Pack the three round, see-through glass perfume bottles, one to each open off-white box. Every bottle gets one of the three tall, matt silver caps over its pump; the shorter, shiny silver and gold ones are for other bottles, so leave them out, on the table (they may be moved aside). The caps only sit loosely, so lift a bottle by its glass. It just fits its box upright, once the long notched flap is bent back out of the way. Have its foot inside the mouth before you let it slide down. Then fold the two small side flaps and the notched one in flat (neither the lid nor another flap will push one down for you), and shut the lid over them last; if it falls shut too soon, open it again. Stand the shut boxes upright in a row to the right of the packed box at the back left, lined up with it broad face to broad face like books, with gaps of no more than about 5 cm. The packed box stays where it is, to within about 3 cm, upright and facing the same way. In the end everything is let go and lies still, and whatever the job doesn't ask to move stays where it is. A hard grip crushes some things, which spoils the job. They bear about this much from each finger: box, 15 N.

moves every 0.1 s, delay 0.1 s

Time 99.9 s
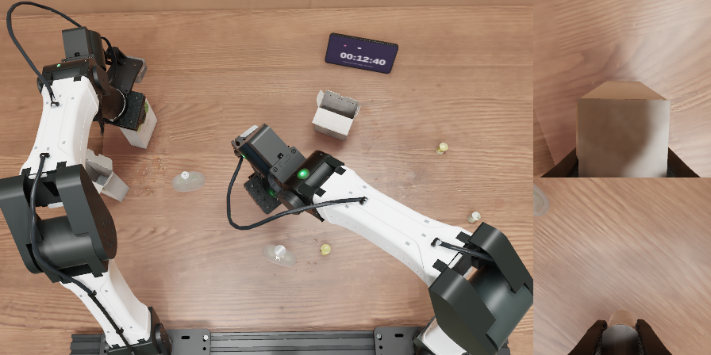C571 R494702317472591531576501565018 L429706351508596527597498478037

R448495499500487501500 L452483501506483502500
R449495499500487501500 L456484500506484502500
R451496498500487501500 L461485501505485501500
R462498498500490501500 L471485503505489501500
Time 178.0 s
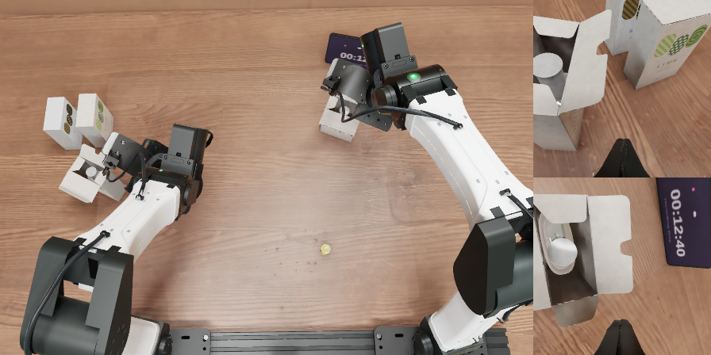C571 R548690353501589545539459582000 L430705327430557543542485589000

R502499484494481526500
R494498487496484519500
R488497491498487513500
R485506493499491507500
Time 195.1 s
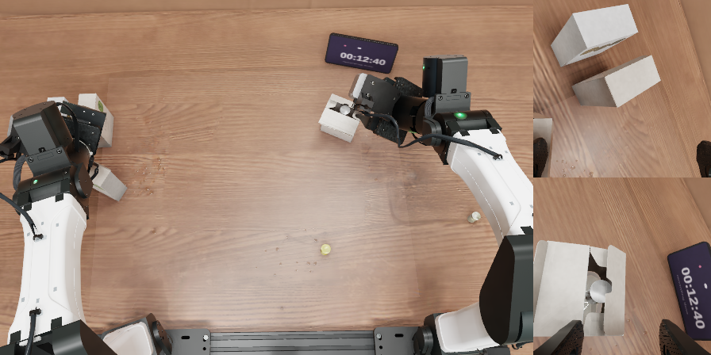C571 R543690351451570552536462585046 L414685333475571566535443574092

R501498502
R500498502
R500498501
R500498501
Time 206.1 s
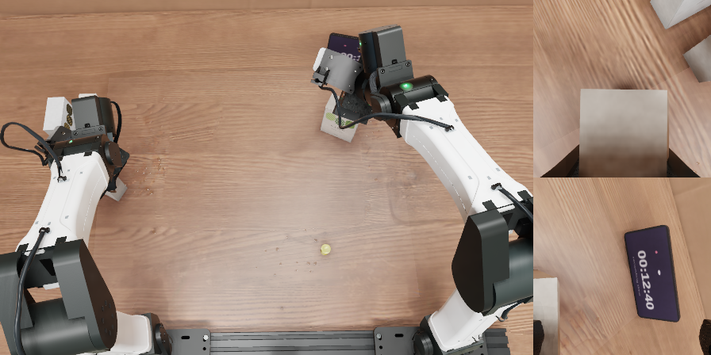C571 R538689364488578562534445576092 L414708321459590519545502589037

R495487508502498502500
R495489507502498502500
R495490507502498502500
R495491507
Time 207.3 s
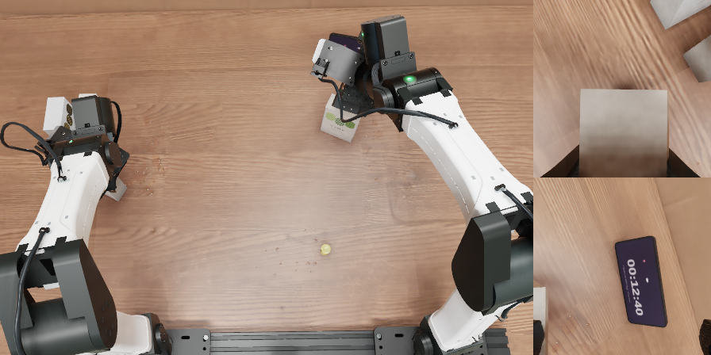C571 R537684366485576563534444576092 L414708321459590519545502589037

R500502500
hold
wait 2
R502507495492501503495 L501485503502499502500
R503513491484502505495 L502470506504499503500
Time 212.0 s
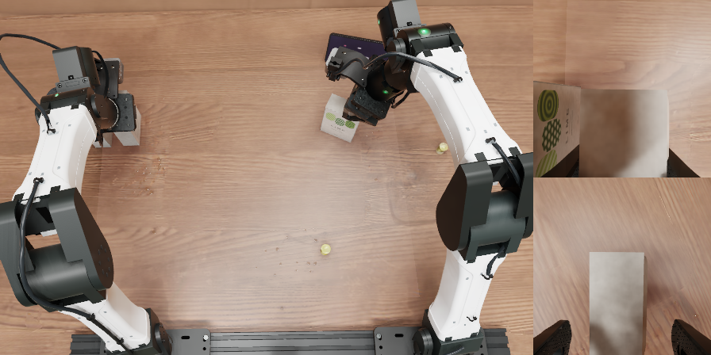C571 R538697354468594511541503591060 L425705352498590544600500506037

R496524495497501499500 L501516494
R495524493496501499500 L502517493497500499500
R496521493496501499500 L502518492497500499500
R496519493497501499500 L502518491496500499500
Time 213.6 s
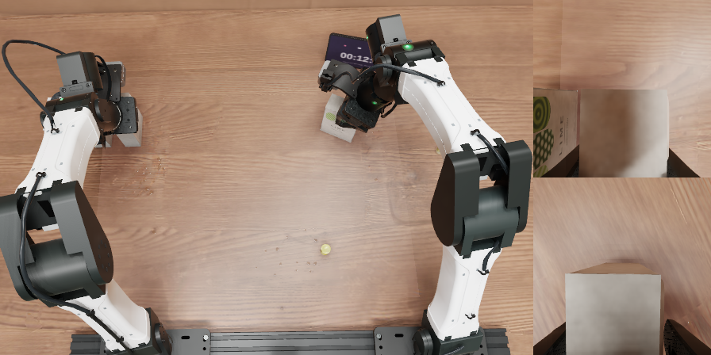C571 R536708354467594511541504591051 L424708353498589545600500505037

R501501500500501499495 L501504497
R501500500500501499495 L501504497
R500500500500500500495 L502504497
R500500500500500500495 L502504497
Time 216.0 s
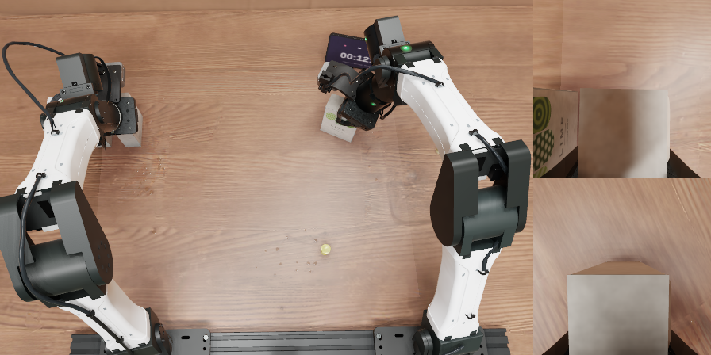C571 R536708354468594511542504591036 L424709353498589546600500506037

R493470502504500500500 L500501499499500500513
R493469504504500500500 L499496505502500501507
R484470504506505501500 L497471511506500502500
R478473504507511502500 L496456509508500502500
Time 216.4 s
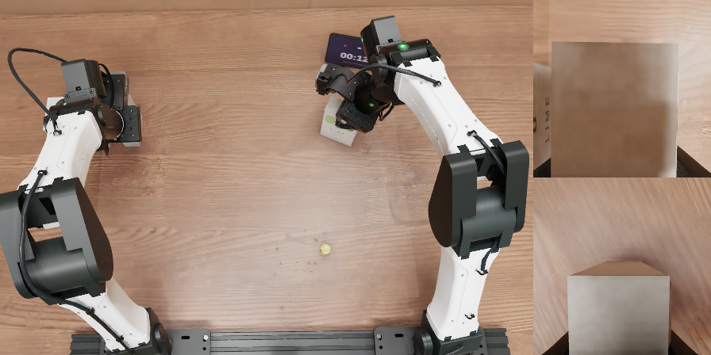C571 R535707352470595508542506591036 L425713349499592540600499506049

R475475500505514502500 L495444510509500503500
R469475493504518502500 L495437511510500503500
R465472494505522503500 L496438509509500503500
R473472496506519503500 L497451508508500502500
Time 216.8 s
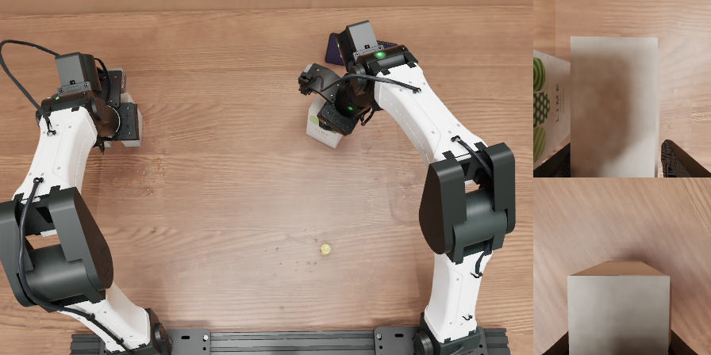C571 R526708351473595512552505585036 L426706347500593537600498505049

R472470496505520503500 L496462510508500502500
R471469499506523503500 L496469512508500502500
R475468502507519503500 L496470512509500502500
R470471501507520503500 L496471512509500502500
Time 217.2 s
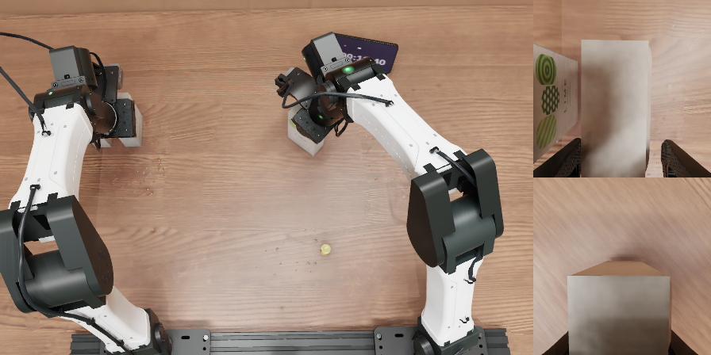C571 R516708347476596516566504575036 L426703346500593537600498505049

R468474502507522503500 L496471512509500502500
R473474505507520503500 L496474510508500502500
R470474505507520504500 L497482507505500502500
R472476508507521504500 L498493503
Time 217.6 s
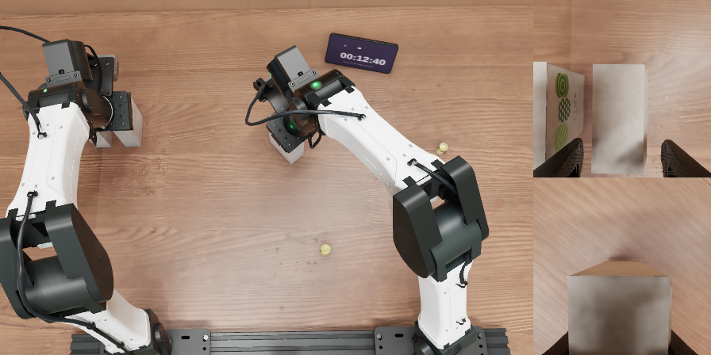C571 R506707343480596520577503563036 L425697349498590543600499505049

R476481508506520502500
R482491505504515501500 L499502499
R490498506503511501500 L499502499
R494498507503508501500 L499502499
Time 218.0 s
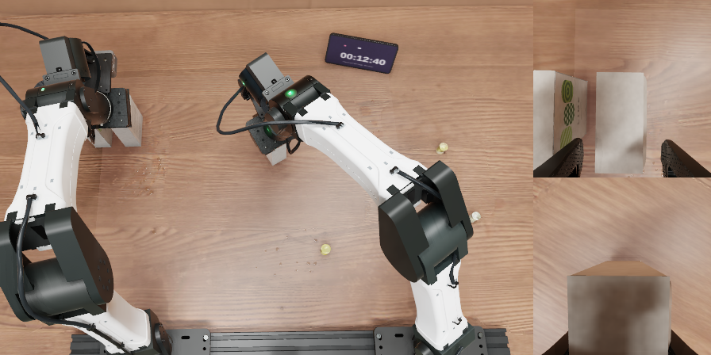C571 R498706342483596524586502551036 L425695349498590544600500505049

R495495508504505501500 L499502499
R495495508504503502500 L499502499
R496497508504502502500
R498500506504501501500
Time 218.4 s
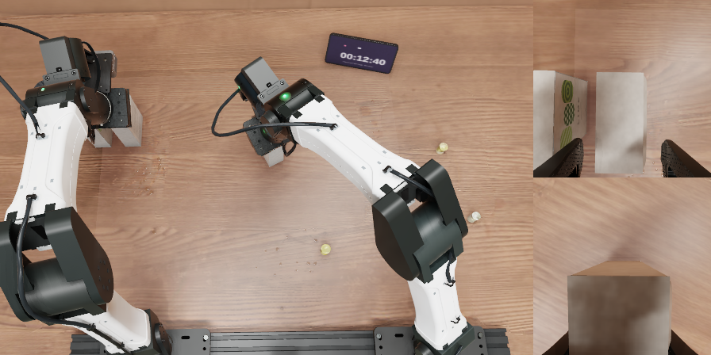C571 R497708343484595525588503547036 L425695349498590544600500505049

R500502504
R500503503
R500504503
R501504503
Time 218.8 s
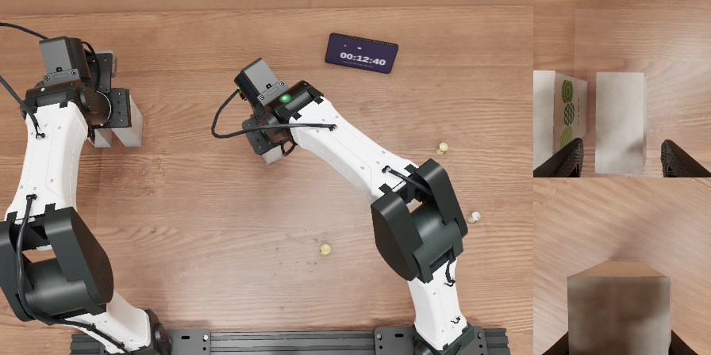C571 R497708344483595527589503546036 L425695349498590544600500505049

R501504502
R501504501
R501504501
R501504501
R502504501
R502504501
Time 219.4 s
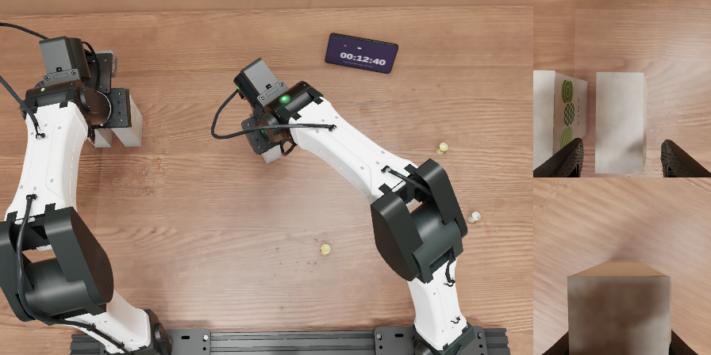C571 R496708344483595528589502546036 L425695349498590544600500505049

R502504500
R502503500
R502504500
R502504500
R502503500
R502503500
R502503500500500499513
R502503500500500500513
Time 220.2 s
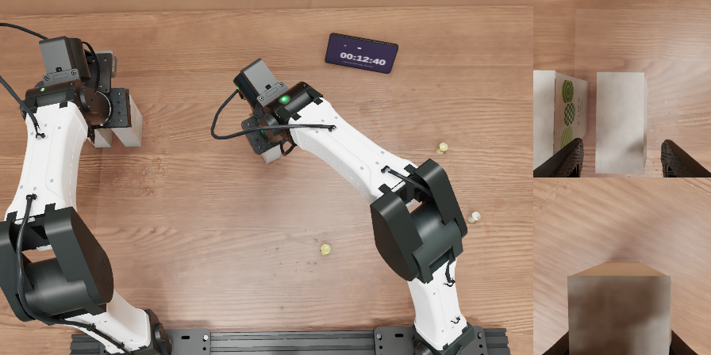C571 R496709344483594528589502546039 L425695349498590544600500505049

R501501500500500500507
R500497502
R500496502
R500496502
R500481501502501501500
R500466500503501502500
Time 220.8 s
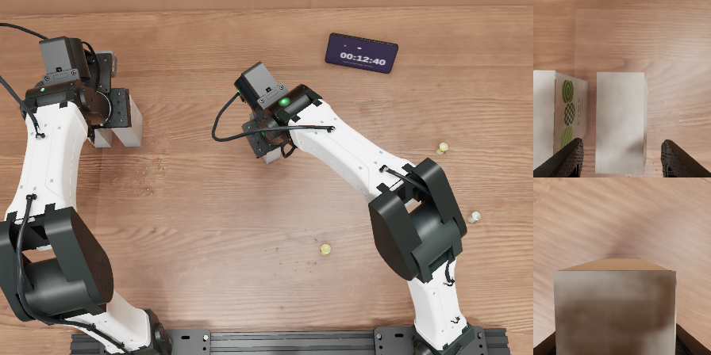C571 R497710343484595527589502546048 L425695349498590544600500505049

R499451501504501503500
R501437505507501505500
R506429505508502506500
R508435505509502506500
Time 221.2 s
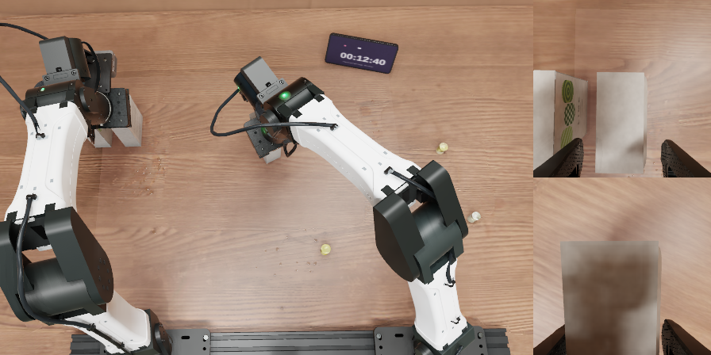C571 R499705341487596524589501546048 L425695349498590544600500505049

R514443501509503506500 L512492499500497500500
R523452496507504504500 L523482498499494500500
R532458490505506503500 L532473497499491501500
R526468492504505502500 L526468503503492501500
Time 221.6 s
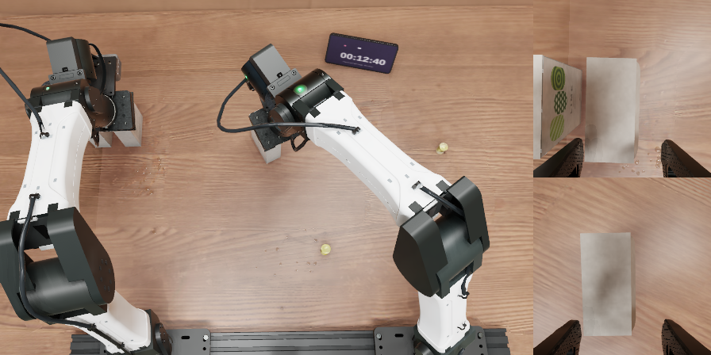C571 R502693340484594529590501544048 L429696347498592539600500507049

R529474490504504502500 L526466506507491502500
R533479486503503503500 L531469503506489501500
R539478484504503503500 L537473500505489501500
R539474485506503505500 L541478501504489500505
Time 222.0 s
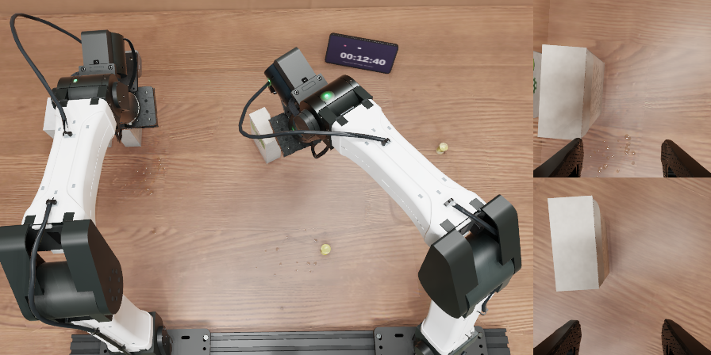C571 R512689336486594530592501540048 L439692346495593537599501512049

R537476483506502505500 L539483501503487501505
R537479482505501505500 L540487502503487501500
R526483487503500504500 L528488504504489500500
R526484487503500503500 L528491503503488500500
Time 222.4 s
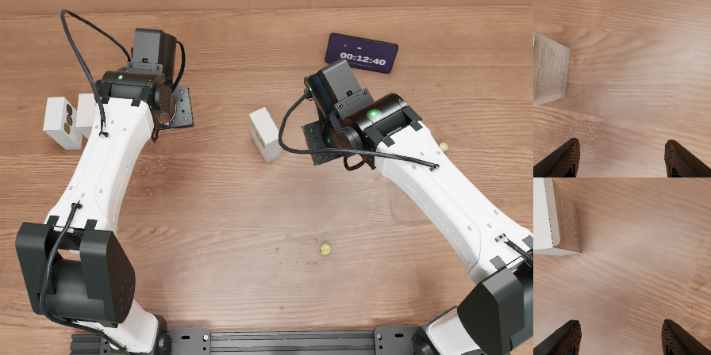C571 R524686331486593534594501535048 L453691345492593536598502518053

R529486485504500503500 L532493501502488500500
R537485482504501503500 L540493502502488501500
R525483487505500504500 L530494503502490500500
R524484487505500503500 L529494504503489500500
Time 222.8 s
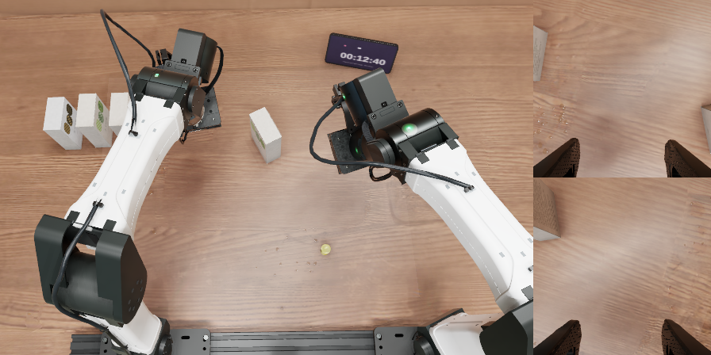C571 R535684327487592536595501532048 L464690343489594534597503525053

R528488484503500503500 L532493502503489500500
R536488481503501503500 L541493501502489501500
R525487485504500503500 L532494502503491500500
R524488485503499502500 L531495503503490500505
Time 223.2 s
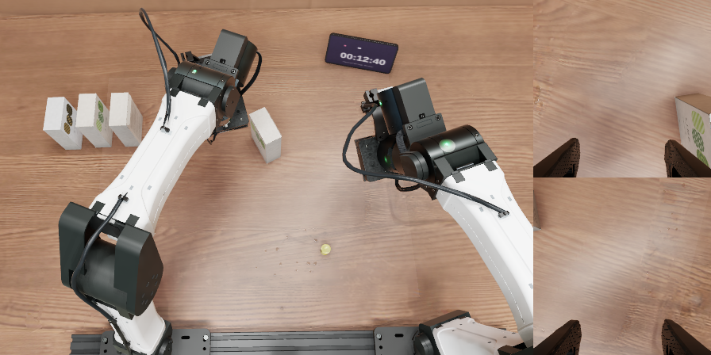C571 R545682323487591539596502527048 L475690342486594531595504531053

R527490485502500501500 L533495501503489500505
R531490484502502501500 L538495502503489500500
R523489486503500501500 L533497502503491500500
R511491490503498501500 L527498503503491499500
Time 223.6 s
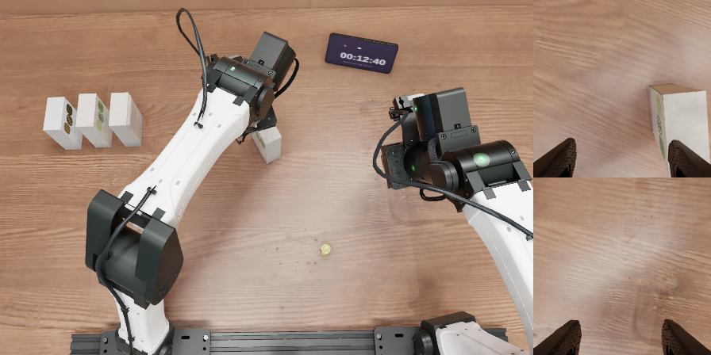C571 R554680320489591541597501523048 L486690341484594530593504537057

R503494493502497502500 L521498502503492499500
R500496494501497502500 L521498502503493499500
R500495495501498502500 L520498501503494499500
R500495495501498502500 L517498502503495500500
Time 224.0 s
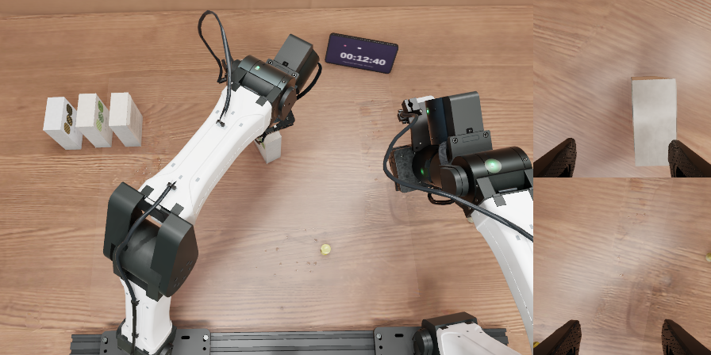C571 R556680319489590541597501524048 L492691341484594529591503542057

R500495495 L514498502503495500500
R500495496 L513498502503496500500
R499497497 L513498502502496500500
R499499498 L513498502502497500500
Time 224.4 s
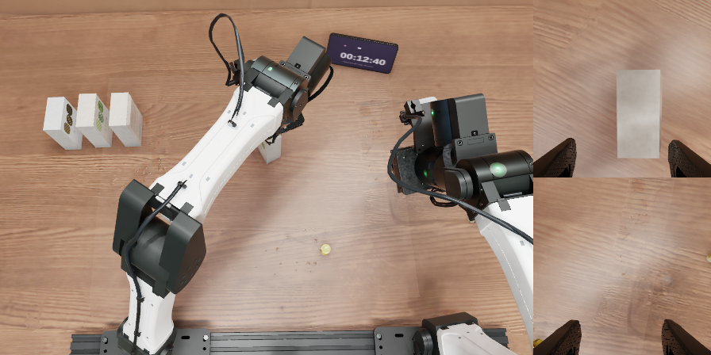C571 R556678318487590542597502525048 L496691341484595528589502545057

L512498502502497500500
L509498502502498500500
L507497502503498500500
L506497502503499501500
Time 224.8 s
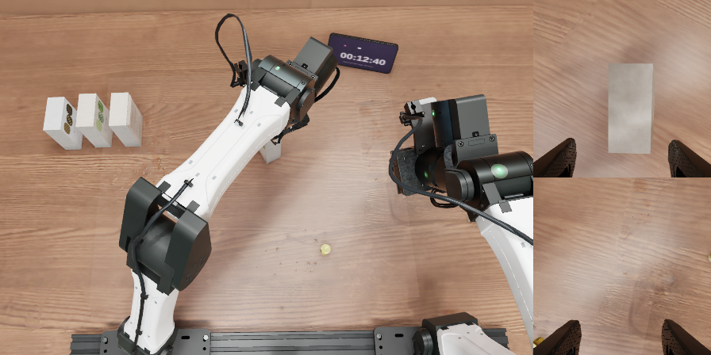C571 R556678318487590542597502525048 L497691340484595528588502547057

L506497501
L505497501
L504498502
L501499502
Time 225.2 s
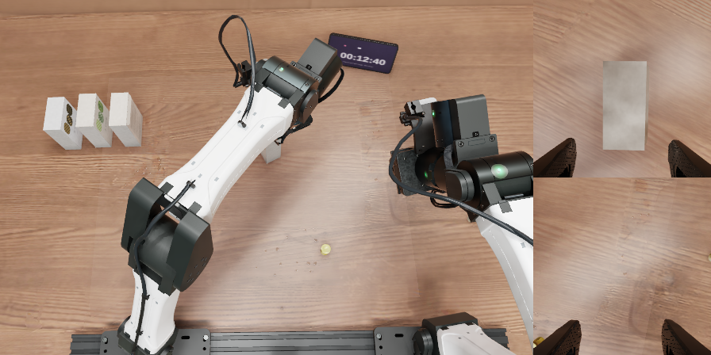C571 R556678318487590542597502525048 L499691340484594529588501547057

hold
hold
hold
hold
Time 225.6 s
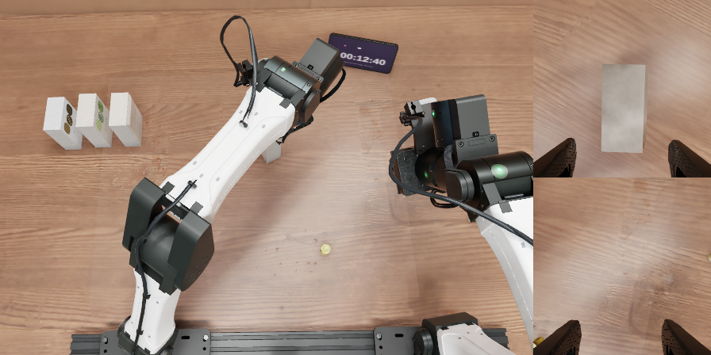C571 R556678318487590542597502525048 L499691341483594530588501547057

hold
L497514504499500500500
L493524507498500500500
L489533506496501502500
L487532501494501503500
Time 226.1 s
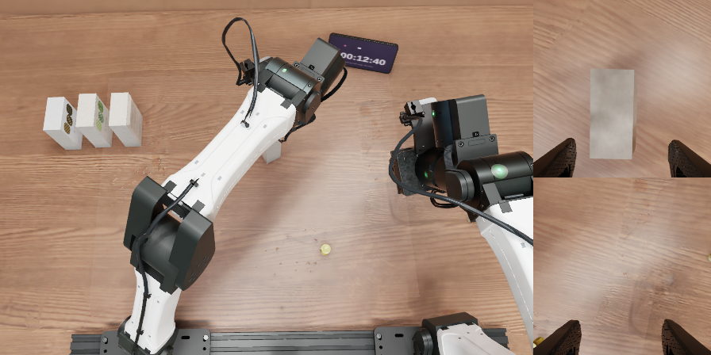C571 R556678318487590542597502525048 L500693343484593532588499547057

L487530500495501503500
L490526499496501502500
L491525497496501502500
L491524497496501502500
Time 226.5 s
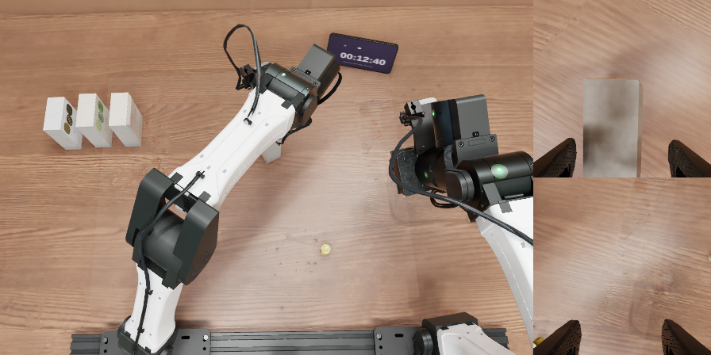C571 R556678318487590542597502525048 L499699344483594531588501547057

L490522497496500501500
L490520497496500501500
L491519498497500501495
L493520498497501501495
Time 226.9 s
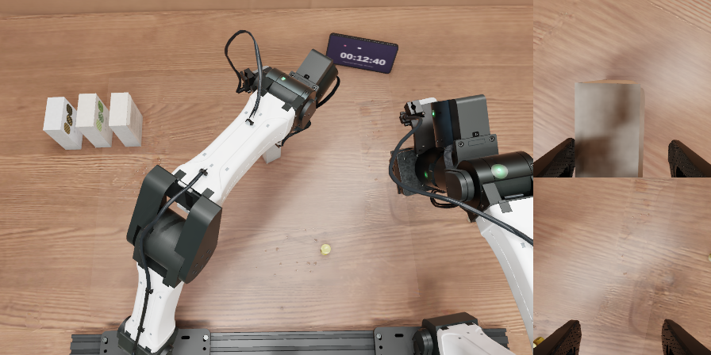C571 R556678318487590542597502525048 L499703345483594531588500547057

L493520498497501501495
L492517497497501501500
L492515496496501501500
L491513495496500501500
